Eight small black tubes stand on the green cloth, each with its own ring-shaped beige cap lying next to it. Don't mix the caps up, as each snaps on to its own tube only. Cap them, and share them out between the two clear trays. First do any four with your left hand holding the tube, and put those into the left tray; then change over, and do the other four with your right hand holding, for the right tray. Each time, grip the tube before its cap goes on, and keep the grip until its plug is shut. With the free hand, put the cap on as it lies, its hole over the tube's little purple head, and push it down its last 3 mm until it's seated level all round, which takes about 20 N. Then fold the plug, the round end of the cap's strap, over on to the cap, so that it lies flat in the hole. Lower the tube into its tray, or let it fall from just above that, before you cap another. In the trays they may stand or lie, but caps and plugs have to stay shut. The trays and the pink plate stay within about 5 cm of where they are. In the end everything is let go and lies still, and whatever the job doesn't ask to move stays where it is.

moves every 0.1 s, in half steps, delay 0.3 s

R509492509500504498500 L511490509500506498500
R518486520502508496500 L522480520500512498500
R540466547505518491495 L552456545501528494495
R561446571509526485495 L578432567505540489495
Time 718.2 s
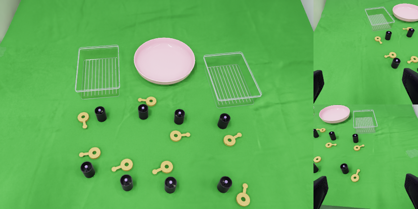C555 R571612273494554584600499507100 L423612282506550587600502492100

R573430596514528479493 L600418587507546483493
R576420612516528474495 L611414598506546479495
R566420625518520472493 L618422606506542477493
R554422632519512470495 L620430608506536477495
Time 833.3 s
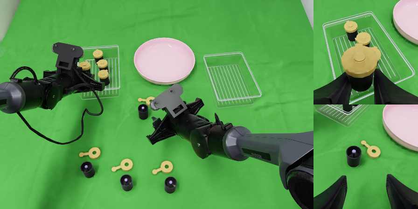C555 R506655353458560569580488559052 L452651383518562576597502476026

R489514489499500508500 L502546520
R495516488 L499524514
R497518488 L499508512
R497518490 L499502510502498498515
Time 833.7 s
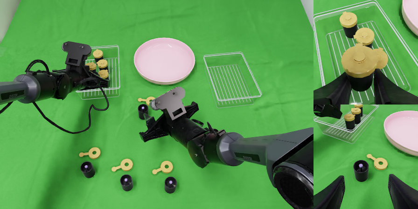C555 R502654354453550573583498555056 L453659388516568572597501477026

R497518490 L499502508502498498515
R497514490 L499502508502498498510
R497508494 L499502508
L499502508
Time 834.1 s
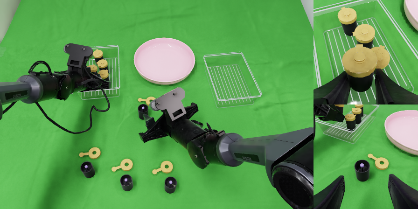C555 R502655354452550573583499555056 L454662389516569571597501477035

L501500506
hold
hold
hold
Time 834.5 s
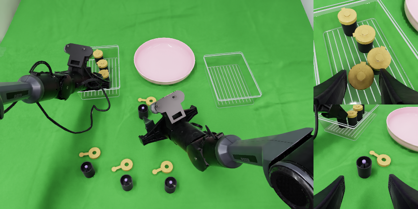C555 R501656353452550572583500556056 L454662390516568571597501477040

hold
R498508504 L499490494
R495518509 L497480488
R489534517 L493464470
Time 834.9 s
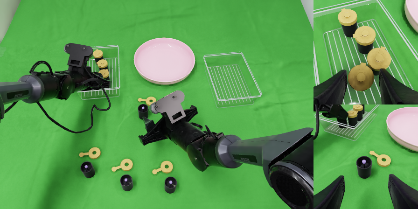C555 R501656353452550572583500556056 L454662390516568572597500477040

R482542526 L488448453502500500500
R482534528 L482454435506502501507
R486524523 L479462426510504503507
R489506517 L483478447503510512506
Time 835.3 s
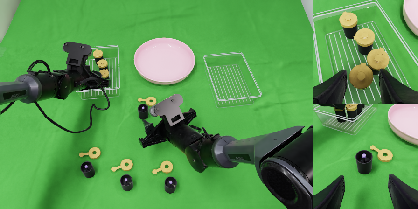C555 R501662353452552571583500556056 L453659388516567572597500477040

R493496515 L487488471494514521500
R495490512 L503498494480526528500
R497488510 L510502497480524522500
R497488510 L528508503472536521500
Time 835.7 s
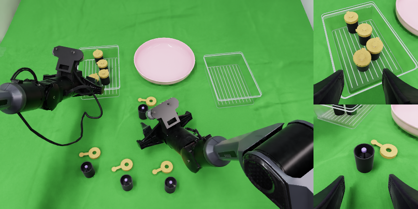C555 R499667355452552571583500556056 L451653379517565574597503475048

R497490508 L554524501467550515500
R499490508 L576534495463564511500
R500494504 L597532483468574503500
R500496502 L608526476475578494500
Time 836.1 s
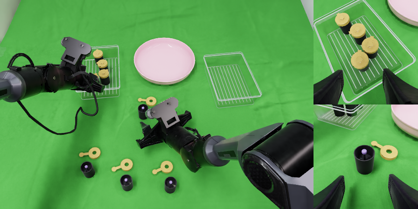C555 R499667356452551571583500556056 L454652381519574564590513458049

L612512470485580485500
L612500468492582479500
L603492466500578474500
L597488465505572471500
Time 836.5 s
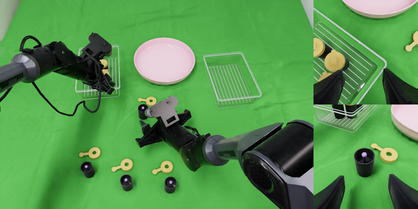C555 R498666356452551572583500556056 L468656382538582542567506426049

L574490469506556475500
L554490473504542480500
L532492477501524486500
L518492482499514490500
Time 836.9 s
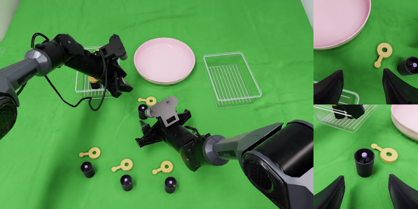C555 R498666356452551572583500556056 L483656380561576523534501406049

L511494485497508494500
L509496485496506496500
L509496485496506496500
L507496485496506496500
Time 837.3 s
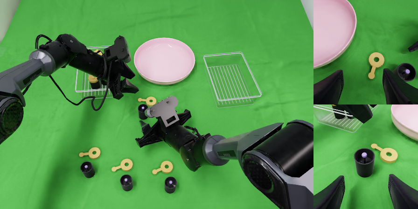C555 R498666356452551572583500556056 L488655379568571517522502403049

L505496489496504496500
L503498494
L502498498
hold
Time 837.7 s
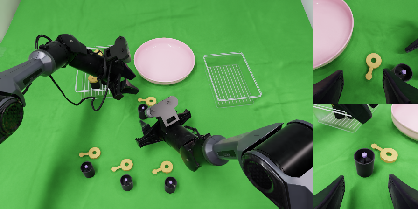C555 R498666356452551572583500556056 L488655378569571515521501402049

hold
hold
R495504507 L500500500
R489508515
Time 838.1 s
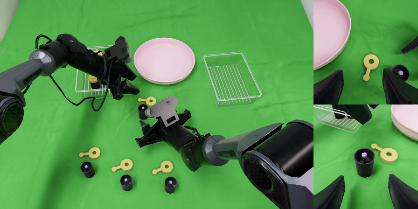C555 R498666356452551572583500556056 L489655377570570514520500402049

R480520526500500500494
R475538530498500498494
R478552524493500495493
R485558515491500495500
R492552505491500495500
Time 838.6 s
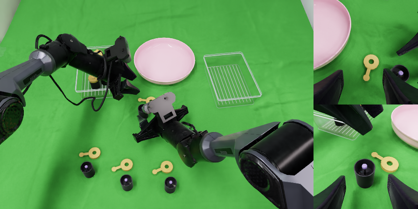C555 R496665360451547573583500556052 L489655377570570514520500402049

R498544498493500495500
R501532494493500495500
R501524494493500495500
R501520494496500496466
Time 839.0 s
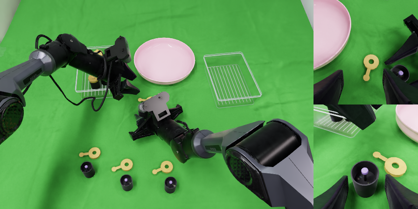C555 R493671364451549572583500556047 L489655377570570514520500402049

R501520494496500496466
R501520494496500496481
R501520494496500496487
R501506492496500496487 L510504495500502500500
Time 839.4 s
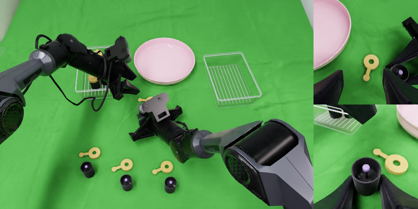C555 R493672364452550572583500556030 L489655377570570514520500402049

R503492492496500498487 L519506490
R507460487 L531520489500506500500
R511426483500500498490 L543534486502508500500
R520408472508492497490 L543552490502506500500
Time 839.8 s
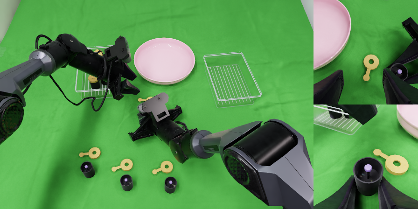C555 R493672364452550572583500556027 L489655377570570514520500402049

R527406463518484496490 L540558496
R530436433524466494490 L526548504
R530458409530452495490 L518536504
R521470378524442504490 L511518505
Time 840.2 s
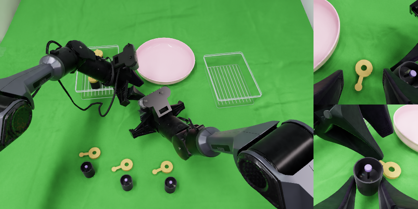C555 R495662360451550571582498557027 L494660374571570510516498401049

R509474355519434510490 L509504505
R500472349509438515490 L508498503
R499472352502442518490 L506498503
R497474384497458516490 L506498503
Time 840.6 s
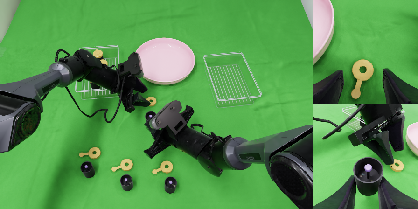C555 R499657348438545564567488573027 L496666374571570511516498401049

R500476416495472514490 L506498503
R502480454497484510490 L506498501
R504484478499494508490 L504498502
R503486490501498506490
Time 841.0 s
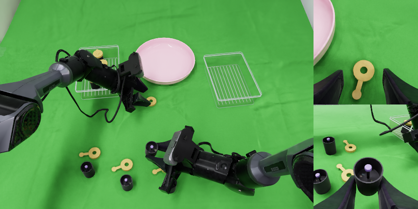C555 R498655323416538540539490592027 L497666375571570511517499401049

R503488494
R504490496
R504490496
R504492496
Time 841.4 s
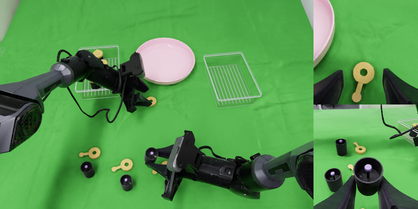C555 R498653319414536536535492593027 L497666375570570512516500401049

R502494496
hold
hold
hold
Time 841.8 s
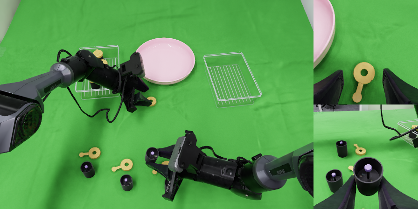C555 R498652319413535536536492593027 L497666375570570512517500401049

hold
L504506500
R500498500498500498490 L510510499
L514522497498502502500
R502500500496500496490 L517534492
L511540491
R502504502 L505542491
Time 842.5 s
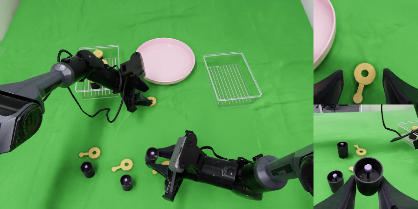C555 R498652319413534536535492593027 L498667375570570512516501401049

L501534494496500502500
L499528494
L499520494496500502469
L499516494498500502469
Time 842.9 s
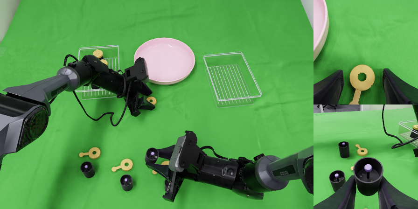C555 R498652318413535535535494593027 L500671375570570511516501401049

L499516494496500502483
L497516494496500502487
R498496502 L495500494496500500487
L493488495498500500487
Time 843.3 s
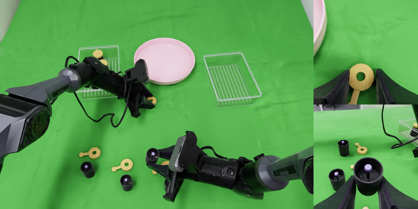C555 R499652318414537535535494593027 L500672374570571511515500401031

L487452493
L483418491
L485392469500504502490
L493384446500510504490
L501400405501518508490
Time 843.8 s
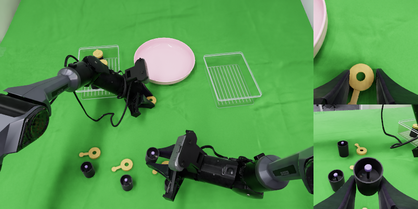C555 R499652319414536535535493593027 L500670374570571511516501401031

L513416374501526512490
L516432346501532514490
L515438336501534514490
L501446333503534516490
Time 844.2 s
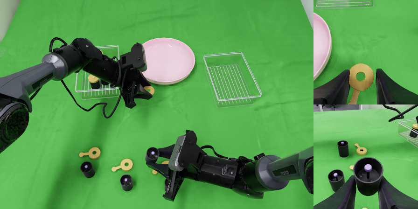C555 R499652319414536535535493593027 L499651367569572510511504401031

L489452334505534516490
L484468343505532514490
L481480353505530512490
L494500390503522510490
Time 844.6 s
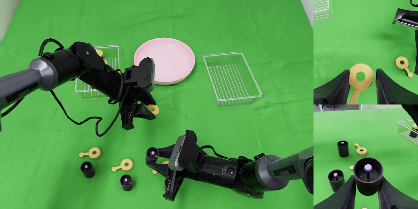C555 R499652319414536535535493593027 L502640342564577500493506400031

L507512423503516506490
L514518457500508504490
L512518477
L505510489
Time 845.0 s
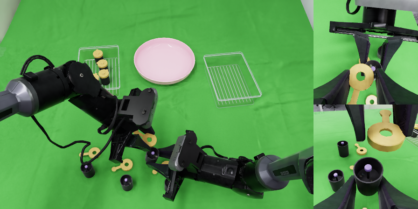C555 R499652319414536535535493593027 L501637320559580493477508403031

L499508492
L497506494
L497506492
L497506492
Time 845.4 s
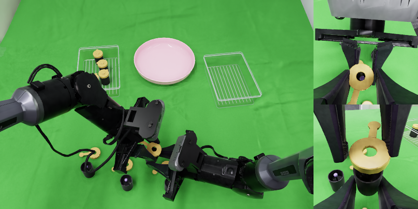C555 R499652319414536535535493593027 L503638316558581492474509404031

L495506494
L495506494
L498504496
hold
hold
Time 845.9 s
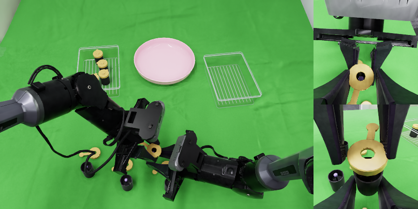C555 R499652319414536535535493593027 L503639316558581492474508404031

hold
L500504502
L500510504
L501516506
L499524508
L497526506
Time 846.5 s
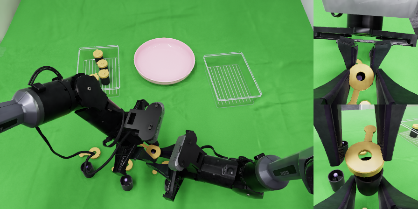C555 R499652319414536535535493593027 L503639316558581492475508404031

L497524506
R494480503505500508490 L484538501497500508490
R489456507509500515490 L474558496493502515490
R485436509514498523490 L463574491490504519490
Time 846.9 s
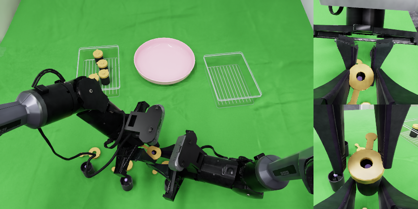C555 R499652319414536535535493593027 L503642316558581492474509404031

R481418510519498528490 L453588488488506523490
R481420510517498529490 L456582484488506521490
R481424508516498527490 L460574484488504521490
R483422510517498529490 L463572485490504519490
